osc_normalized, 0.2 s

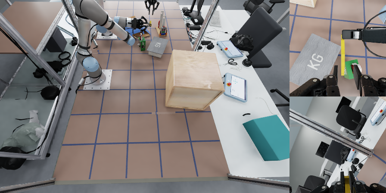R 509 7 324, 99 4 -13, -10 -48 -87, 11. L 520 102 378, -9 -49 -87, -99 -4 12, 30. Camera 421 -1124 993, 3 49 -87, 100 -3 2

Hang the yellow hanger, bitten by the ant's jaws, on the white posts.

[0.000, 0.000, 0.000, 0.000, 0.000, 0.000, 0.99, 0.001, -0.020, -0.040, -0.003, 0.004, 0.000, 0.32]
